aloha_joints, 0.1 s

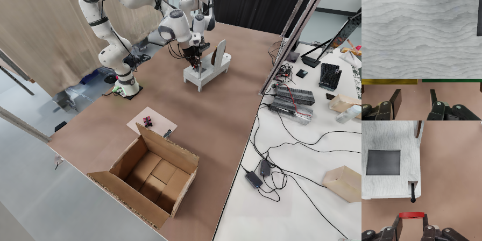R joints 4 -14 19 -140 27 143 -71, 476 -294 272, 21 30 -93, 95 -28 12, 33. L joints -38 28 -20 -111 14 136 -50, 347 15 102, 0 0 -100, -26 -96 0, 44. Camera 853 -1111 864, -31 50 -81, 86 51 -2
[-0.666, 0.490, -0.344, -1.936, 0.250, 2.367, -0.875, 0.50, 0.064, -0.238, 0.333, -2.452, 0.465, 2.497, -1.247, 0.38]

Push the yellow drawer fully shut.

[-0.669, 0.552, -0.336, -1.856, 0.256, 2.345, -0.854, 0.50, 0.064, -0.238, 0.333, -2.452, 0.465, 2.495, -1.247, 0.00]
